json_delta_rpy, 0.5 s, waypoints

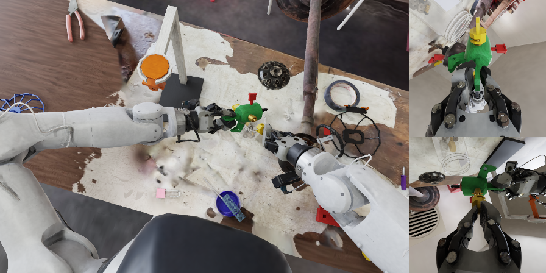R 427 -111 228, 52 57 -64, -50 81 31, 4. L 463 -12 183, 42 -88 -24, 69 13 71, 9. Camera 203 4 833, 27 7 -96, 26 -97 0

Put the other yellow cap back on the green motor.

{"right": {"position": {"x": 14.5, "y": 6.5, "z": -2.7}, "rotation": {"roll": 2.0, "pitch": -2.0, "yaw": 1.0}, "grip": 0.00}, "left": {"position": {"x": 0.2, "y": 0.1, "z": 0.2}, "rotation": {"roll": -0.1, "pitch": -0.1, "yaw": 0.0}, "grip": 0.00}}
